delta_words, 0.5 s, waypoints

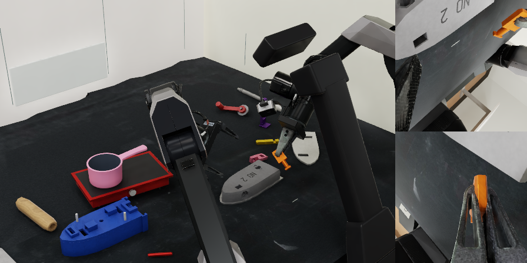R 205 761 1255, -46 71 -54, 35 70 62, 7. L 66 732 1201, 72 63 29, 39 -72 57, 93. Camera 843, 0 49 87, 100 0 0

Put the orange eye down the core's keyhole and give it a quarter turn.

R left 13 up 9 away 5 tipaway 7 ccw 13 tipleft 15 close 7 L left 3 up 2 away 4 tipaway 18 cw 11 tipright 2 open 1
